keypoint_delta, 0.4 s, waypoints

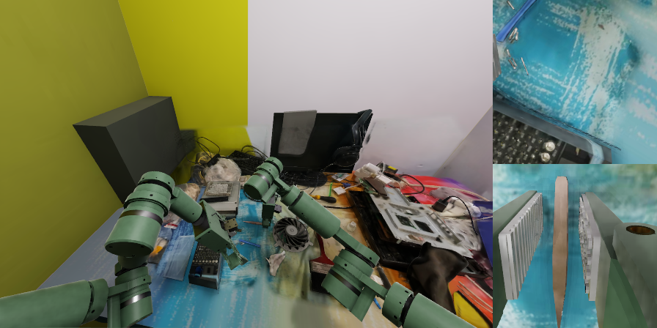R 82 596 433, 2 98 18, -14 18 -97, 21. L -24 499 270, 39 90 17, 39 0 -92, 85. Base. Camera 620, 0 56 83, 100 0 0

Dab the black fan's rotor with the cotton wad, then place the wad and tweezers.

R504477495498495518497502498 L500500500 B500500500
